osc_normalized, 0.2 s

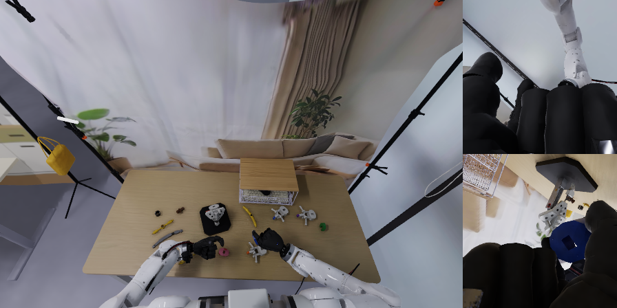R 357 -117 169, 29 67 -68, -60 -42 -68, 53, tips -14 -111 213, 2 -175 207, -20 -127 106, -7 -125 94, 13 -116 90. L 279 98 292, -14 -51 85, 9 -86 -51, 36, tips -21 130 208, -3 173 204, -19 130 105, -5 128 94, 12 123 87. Camera -52 61 1270, 67 -4 -74, -5 -100 1

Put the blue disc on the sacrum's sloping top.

[0.022, 0.079, 0.068, 0.214, 0.060, -0.012, 0.19, 0.000, 0.000, 0.000, 0.000, 0.000, 0.000, 0.000, 0.000, 0.000, 0.000, 0.000, 0.000, 0.000, 0.000, 0.000, 0.000, 0.000, 0.000, 0.000, 0.000, 0.000, 0.23, 0.000, 0.000, 0.000, 0.000, 0.000, 0.000, 0.000, 0.000, 0.000, 0.000, 0.000, 0.000, 0.000, 0.000, 0.000]
